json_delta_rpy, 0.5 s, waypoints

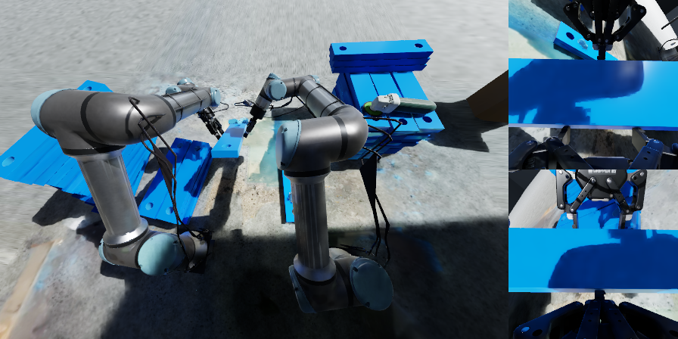R 595 139 230, -57 46 -68, 80 9 -60, 0. L 577 272 222, -48 -53 -70, -79 -9 61, 88. Camera 73 -3 940, 41 9 -91, 11 -99 -5

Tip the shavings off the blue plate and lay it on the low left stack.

{"right": {"position": {"x": -0.8, "y": 6.4, "z": 1.1}, "rotation": {"roll": 0.5, "pitch": 0.0, "yaw": -0.1}}, "left": {"position": {"x": 2.0, "y": -2.1, "z": 2.8}, "rotation": {"roll": -0.7, "pitch": -0.2, "yaw": 0.3}}}
